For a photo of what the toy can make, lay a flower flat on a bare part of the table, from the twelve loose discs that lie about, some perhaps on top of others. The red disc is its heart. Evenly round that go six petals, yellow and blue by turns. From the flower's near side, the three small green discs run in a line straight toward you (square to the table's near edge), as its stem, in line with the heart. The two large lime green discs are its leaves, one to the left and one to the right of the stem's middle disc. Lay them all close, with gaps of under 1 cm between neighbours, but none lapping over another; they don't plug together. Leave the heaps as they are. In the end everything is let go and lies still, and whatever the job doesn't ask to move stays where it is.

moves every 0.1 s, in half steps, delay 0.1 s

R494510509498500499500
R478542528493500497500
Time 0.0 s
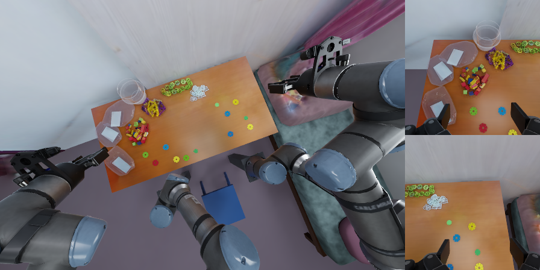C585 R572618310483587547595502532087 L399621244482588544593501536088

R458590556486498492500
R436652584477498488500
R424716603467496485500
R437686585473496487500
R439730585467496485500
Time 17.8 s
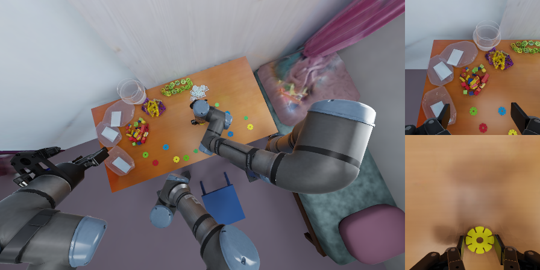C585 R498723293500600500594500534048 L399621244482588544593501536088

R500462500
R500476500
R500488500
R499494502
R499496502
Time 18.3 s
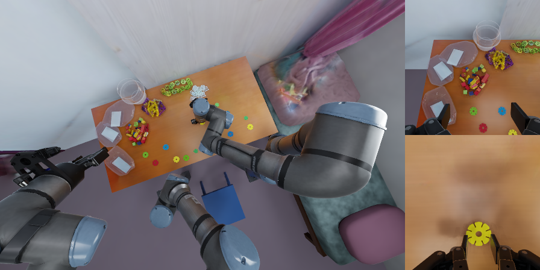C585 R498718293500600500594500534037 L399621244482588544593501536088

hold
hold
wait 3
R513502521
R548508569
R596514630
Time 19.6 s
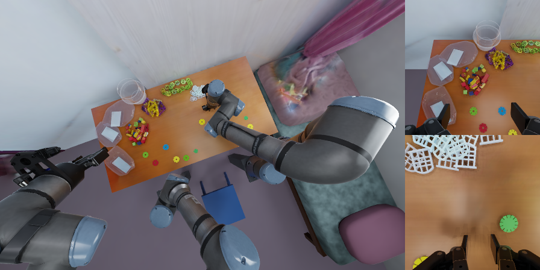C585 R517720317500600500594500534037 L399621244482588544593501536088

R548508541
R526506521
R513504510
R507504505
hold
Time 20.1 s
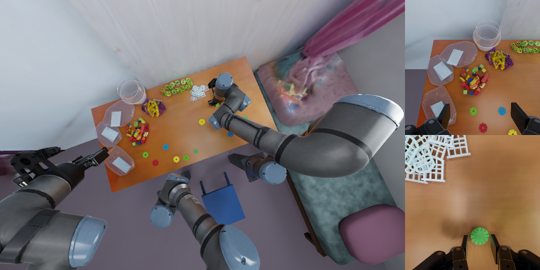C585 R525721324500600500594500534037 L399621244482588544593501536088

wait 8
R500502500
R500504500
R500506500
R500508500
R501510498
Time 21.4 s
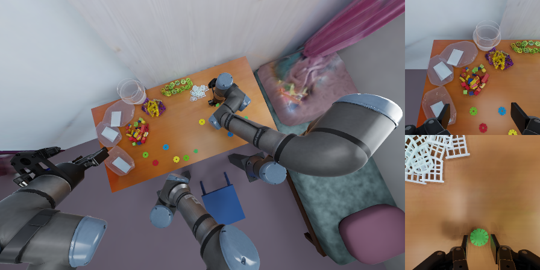C585 R525721324500600500594500534037 L399621244482588544593501536088

R501510498
R501510498
R501510498
R500510500
R500510500
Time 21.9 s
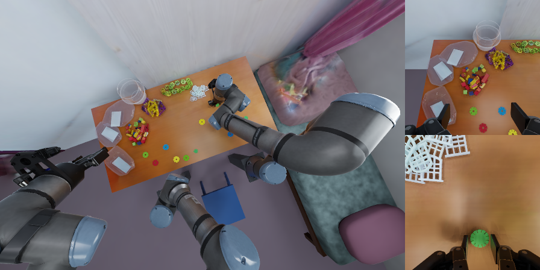C585 R525722324500600500594500534037 L399621244482588544593501536088

R502510501
R502510501
R503508499
R503506499
R503504499
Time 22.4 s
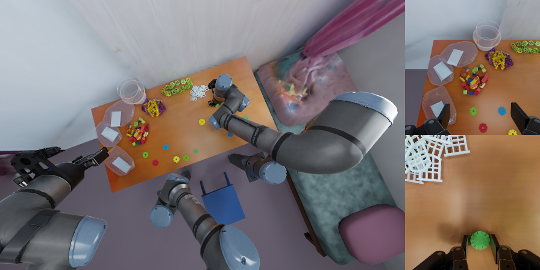C585 R525724324500600500594500534037 L399621244482588544593501536088

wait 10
R503500499
R503498499
hold
hold
hold
hold
R500498500500500500488
R500498500500500500488
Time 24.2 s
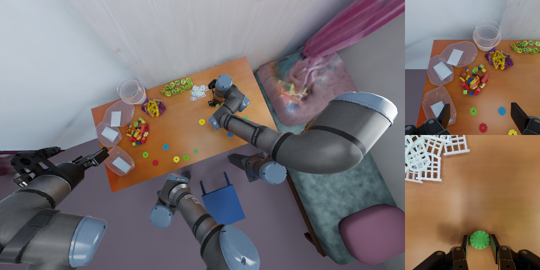C585 R525724324500600500594500534037 L399621244482588544593501536088

R499498502500500500488
hold
hold
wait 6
R501478498500500500488
R501452498500500500488
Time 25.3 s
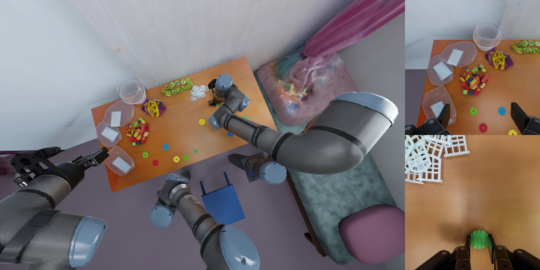C585 R525723324500600500594500534028 L399621244482588544593501536088

R501454498500500500488
R500460500
R500474500
R500486500
R500492500
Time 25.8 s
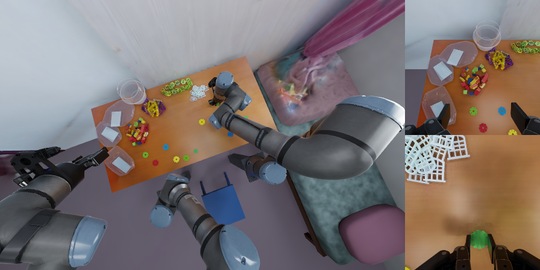C585 R525718324500600499594500534028 L399621244482588544593501536088

R500494500
hold
hold
hold
hold
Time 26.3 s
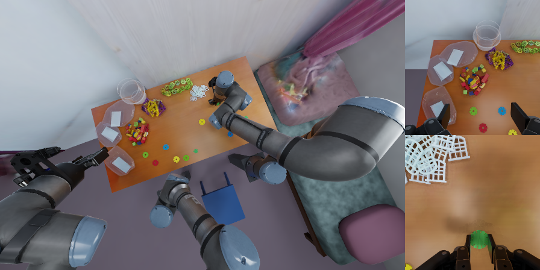C585 R525717324500600500594500534028 L399621244482588544593501536088

hold
R490502487
R467504448
R439504391
R415506327
R405508271
R425506308
R437510284
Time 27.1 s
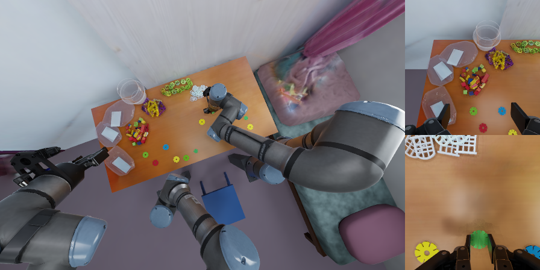C585 R515718306500600500594500534028 L399621244482588544593501536088

R455512277
R470516270
R487518287
R499516331
R505512387
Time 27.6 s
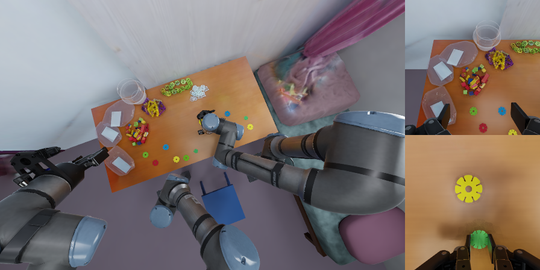C585 R508719273500600500594500534028 L399621244482588544593501536088

R505508435
R505504467
R502502484
R501500492
hold
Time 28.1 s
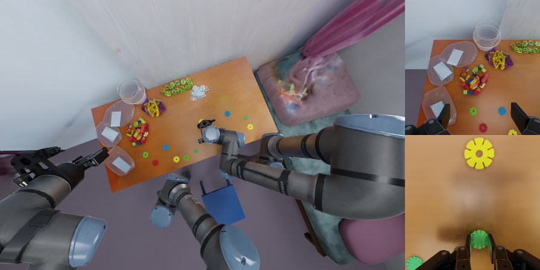C585 R509720262500600500594500534028 L399621244482588544593501536088

hold
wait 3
R501508503
R501512503
R501518503
R501518503
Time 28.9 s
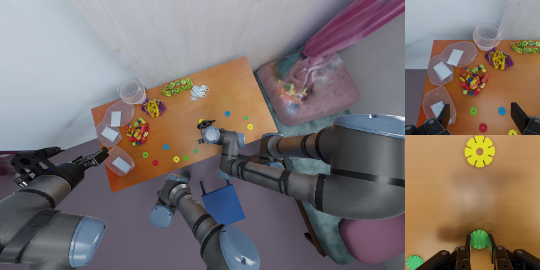C585 R509721262500600500594500534028 L399621244482588544593501536088

R502514501
R502510501
R500506500500500500514
R500504500500500500509
R499502502500500500509
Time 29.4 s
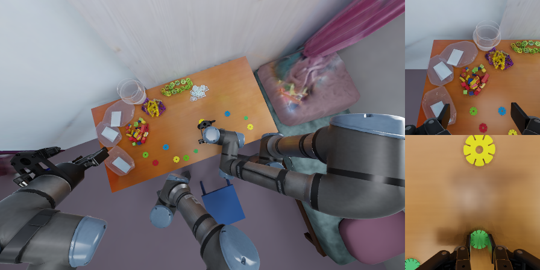C585 R509723262500600500594500534028 L399621244482588544593501536088

R499502502500500500509
hold
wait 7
R501478498
R501456498
R501456498
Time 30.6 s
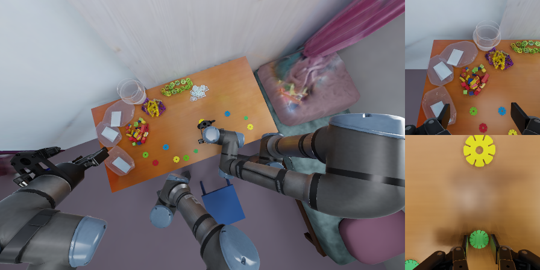C585 R509722262500600500594500534037 L399621244482588544593501536088

R500464500
R500478500
R500488500
R500494500
hold
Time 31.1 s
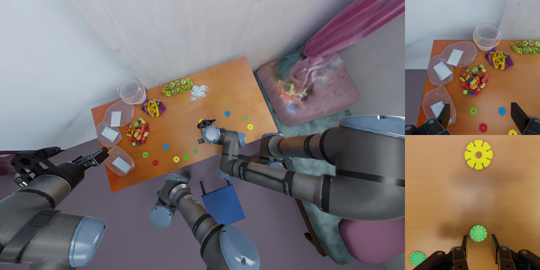C585 R509718262500600500594500534037 L399621244482588544593501536088

hold
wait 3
R507502509
R526504532
R556506568
R595508606
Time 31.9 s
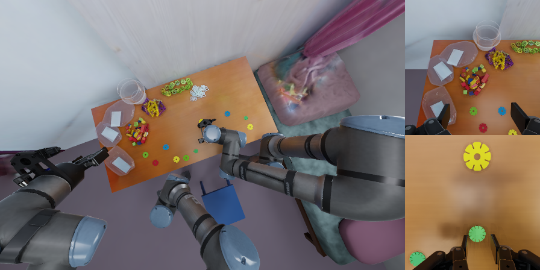C585 R510717263500600500594500534037 L399621244482588544593501536088

R639510636
R679510655
R715512656
R677510617
R693510604
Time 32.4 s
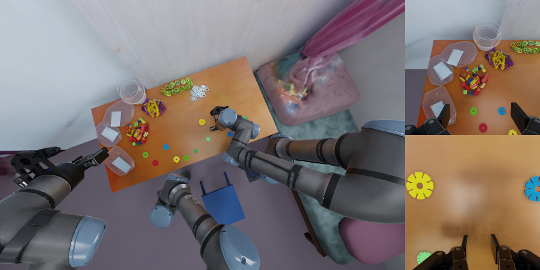C585 R531719284500600500594500534037 L399621244482588544593501536088

R702510587
R718512576
R715510560
R693510540
R648508524
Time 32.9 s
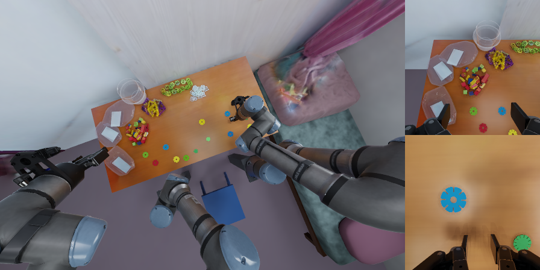C585 R564720298500600500594500534037 L399621244482588544593501536088

R599506512
R559504504
R530502501
R515502500
R507500499
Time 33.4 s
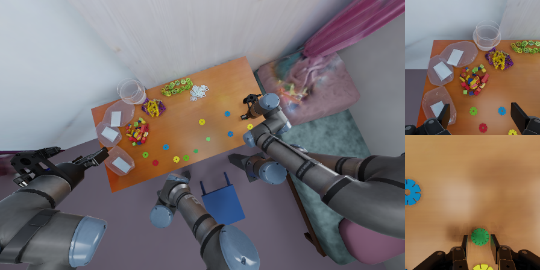C585 R576721299500600500594500534037 L399621244482588544593501536088

hold
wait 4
R497508501
R497514501
R497520501
R497520501
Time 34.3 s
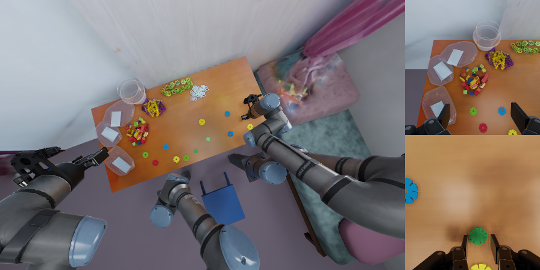C585 R577722299500600500594500534037 L399621244482588544593501536088

R499516502
R500510500
R500506500
hold
hold
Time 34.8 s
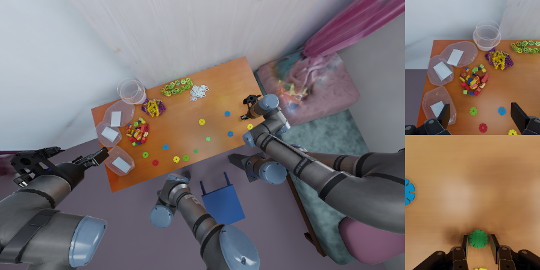C585 R577723299500600500594500534037 L399621244482588544593501536088

hold
R500502500500500500488
R500500500500500500488
R500500500500500500488
hold
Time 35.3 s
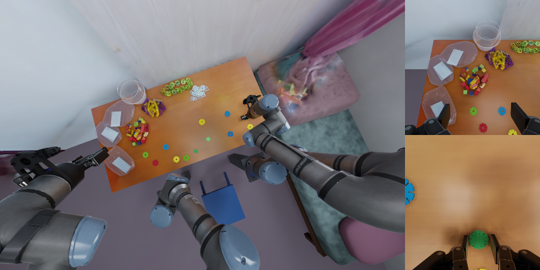C585 R577724299500600500594500534032 L399621244482588544593501536088

R500496500
R500494500
R499494502
R499496502
R499496502
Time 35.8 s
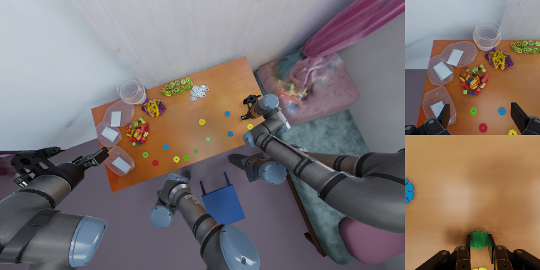C585 R577723299500600499594500534028 L399621244482588544593501536088

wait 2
R500474500500500500488
R500450500500500500488
R500452500500500500488
R500462500
R501478498
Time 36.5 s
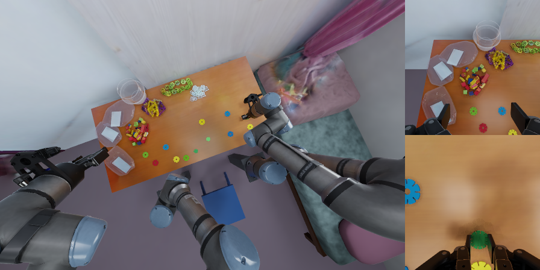C585 R577719299500600500594500534028 L399621244482588544593501536088

R501490498
hold
hold
R500504500
R500506500
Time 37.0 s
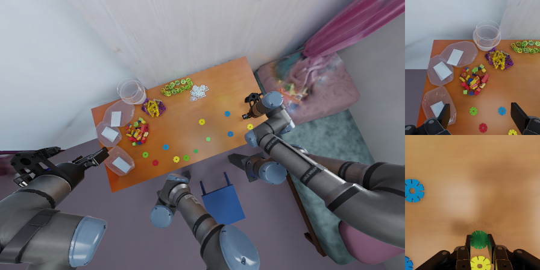C585 R577716299500600500594500534028 L399621244482588544593501536088

R500506500
R500506500
hold
hold
hold
hold
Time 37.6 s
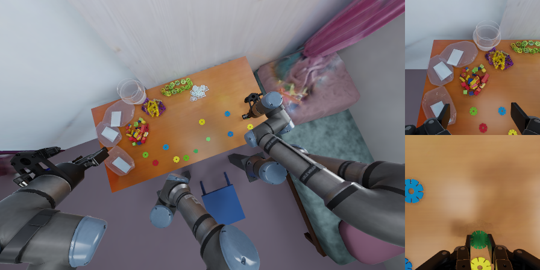C585 R577717299500600500594500534028 L399621244482588544593501536088

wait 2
R492498499
R467500495
R434500488
R392502478
R352504461
R319508441
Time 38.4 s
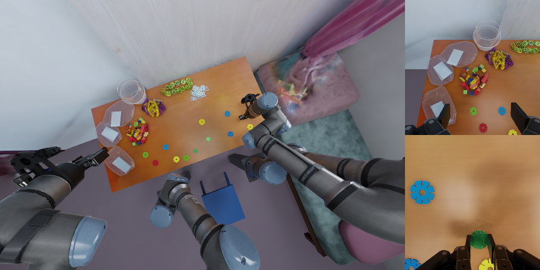C585 R570717298500600499594500534028 L399621244482588544593501536088

R294510416
R283510390
R283512364
R293512345
R311512333
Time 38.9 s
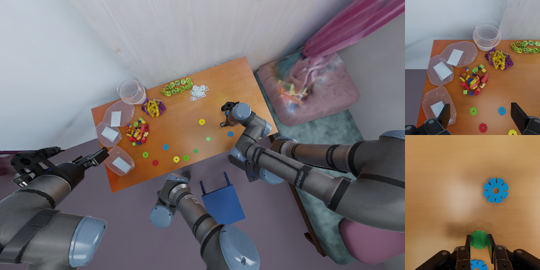C585 R540719285500600500594500534028 L399621244482588544593501536088

R337510328
R365510337
R396508358
R428506391
R456504428
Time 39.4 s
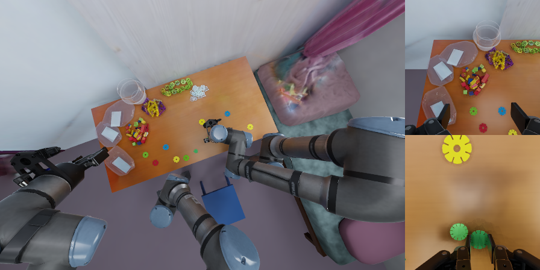C585 R516720261500600500594500534028 L399621244482588544593501536088

R476502458
R488502478
R494502489
R497500497
hold
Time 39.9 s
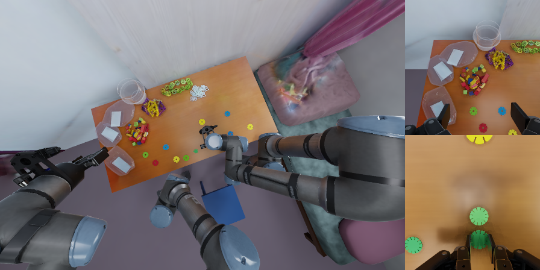C585 R512721254500600500594500534028 L399621244482588544593501536088

R500500504
R502500505
R502500505
R500500504
hold
hold
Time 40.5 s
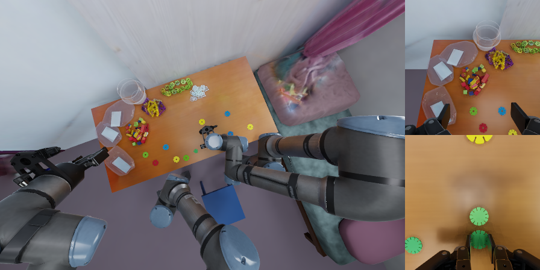C585 R512721254500600500594500534028 L399621244482588544593501536088

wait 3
R501506498
R501510498
R502516496
R503516497
R503514497
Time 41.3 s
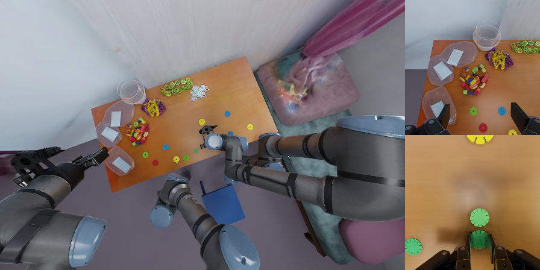C585 R511721254500600500594500534028 L399621244482588544593501536088

R503510499
R503506499501500498514
R503504499501500498509
R501502498501500498509
R501502498500500500509
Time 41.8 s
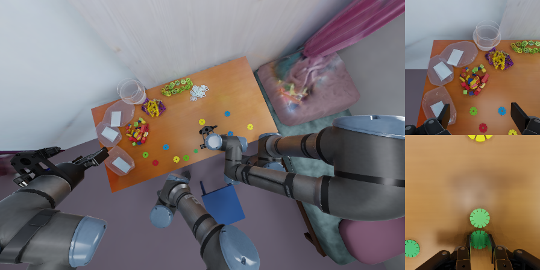C585 R512723254500600500594500534031 L399621244482588544593501536088

hold
hold
hold
hold
hold
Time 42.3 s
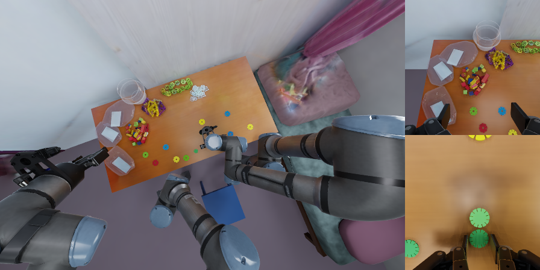C585 R512723254500600500594500534036 L399621244482588544593501536088

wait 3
R500478500500500500512
R501458503500500500512
R499458502500500500512
R499466502500500500512
R500480500
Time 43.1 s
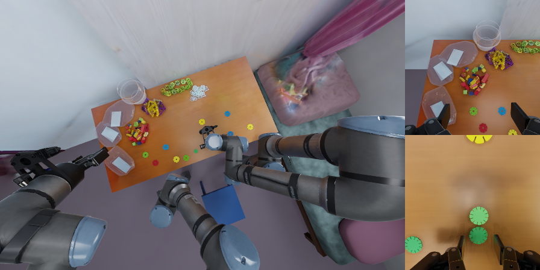C585 R512720254500600500594500534047 L399621244482588544593501536088

R500488500
R500494500
hold
hold
hold
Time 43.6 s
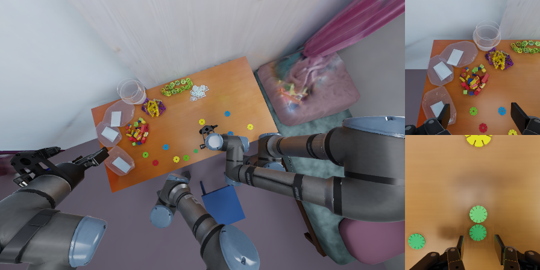C585 R512718254500600500594500534048 L399621244482588544593501536088

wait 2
R501502509
R506502533
R516504571
R532506612
R552508653
R576510684
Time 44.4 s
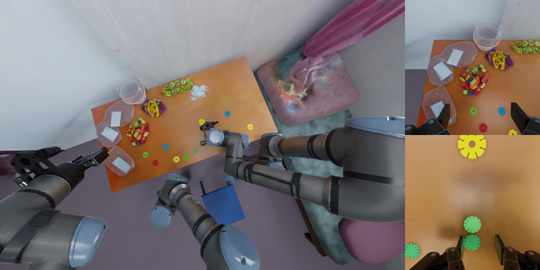C585 R513718261500600500594500534048 L399621244482588544593501536088

R601512703
R625514708
R638514701
R645514680
R634514649
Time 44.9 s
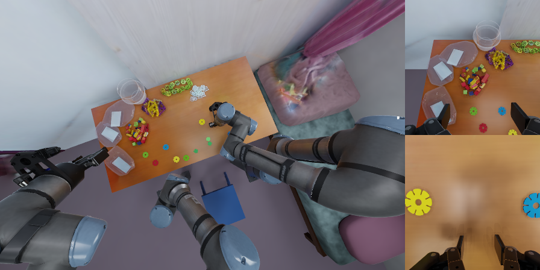C585 R528720291500600500594500534048 L399621244482588544593501536088

R608512611
R575508571
R544506540
R524504521
R511502509
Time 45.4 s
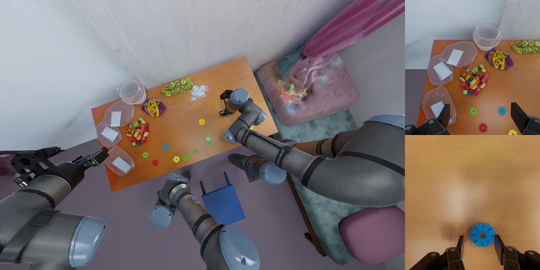C585 R543721307500600500594500534048 L399621244482588544593501536088

R505502504
hold
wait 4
R500506500
R500512500
R500518500
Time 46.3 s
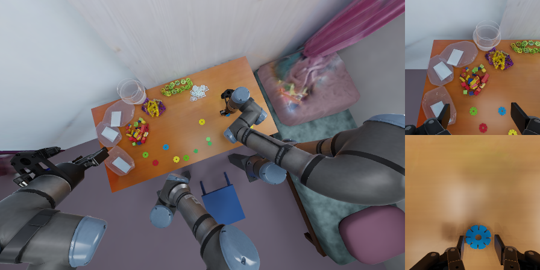C585 R544721307500600500594500534048 L399621244482588544593501536088

R500518500
R500514500
R500508500
R501506498
hold
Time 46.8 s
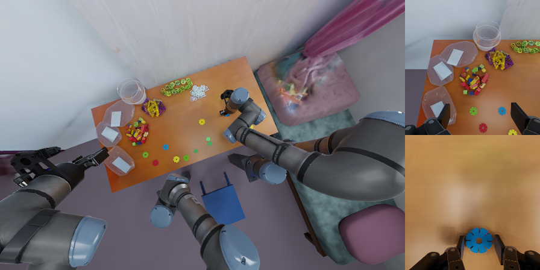C585 R543723308500600500594500534048 L399621244482588544593501536088

hold
hold
R500500500500500500487
R500498500500500500487
R500498500500500500487
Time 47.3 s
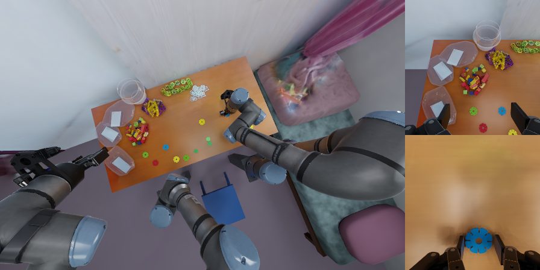C585 R544724307500600500594500534048 L399621244482588544593501536088

hold
hold
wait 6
R500474500500500500487
R500450500
R499450502
